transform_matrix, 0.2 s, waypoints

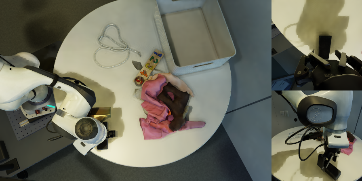R 202 -350 32, -1 -1 -100, 90 -43 0, 88. Camera 311 -468 1056, 12 22 -97, 89 -46 0
matrix: 0.431 0.902 -0.007 0.202 0.902 -0.431 -0.005 -0.350 -0.008 -0.004 -1.000 0.032; gripper: 0.088

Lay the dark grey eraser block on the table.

matrix: 0.439 0.899 0.005 0.203 0.899 -0.439 0.002 -0.349 0.004 0.004 -1.000 0.022
